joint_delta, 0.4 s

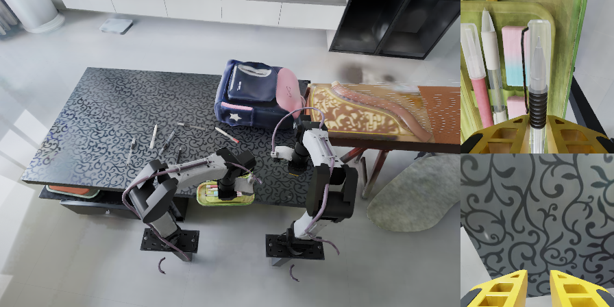R joints 0 92 69 -69 1 -75, 273 -232 98, -3 0 -100, 97 -26 -3, 16. L joints -51 92 61 -61 0 34, 167 28 66, -2 3 -100, -100 -9 1, 10. Camera -175 -9 936, 52 3 -86, 5 -100 -1

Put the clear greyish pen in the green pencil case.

R493502507504500498499 L495497500501502503490
